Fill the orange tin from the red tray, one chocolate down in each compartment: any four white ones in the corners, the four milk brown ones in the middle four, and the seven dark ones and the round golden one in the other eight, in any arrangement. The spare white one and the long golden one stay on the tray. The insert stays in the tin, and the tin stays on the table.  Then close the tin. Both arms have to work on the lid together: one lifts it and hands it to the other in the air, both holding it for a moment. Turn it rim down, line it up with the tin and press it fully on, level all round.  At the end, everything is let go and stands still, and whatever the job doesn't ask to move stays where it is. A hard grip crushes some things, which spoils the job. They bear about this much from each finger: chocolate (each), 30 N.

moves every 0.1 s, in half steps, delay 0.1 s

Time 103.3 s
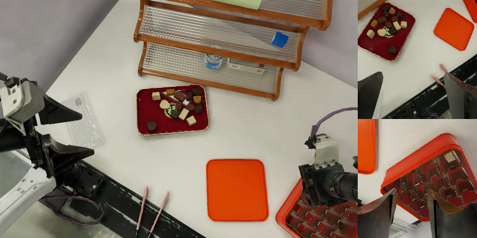C574 R589663248496599512597500526040 L458613278584544532545476414087

R414492566519498505500
R414492566518498506500
R412492567518498506500
R412496567516498507500
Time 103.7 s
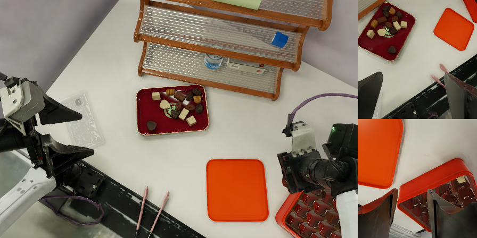C574 R577663256495599516595499531040 L458613278584544532545476414087

R412498571516498507500
R414500575516498507500
R416502578516498507500
R417498583518496506500
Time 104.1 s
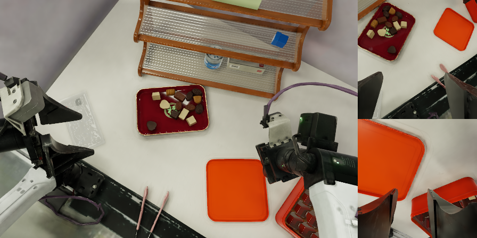C574 R565665263493598519594500535040 L458613278584544532545476414087

R416496586519496508500
R416494586519496508500
R415496584519498508500
R412496583519498508500
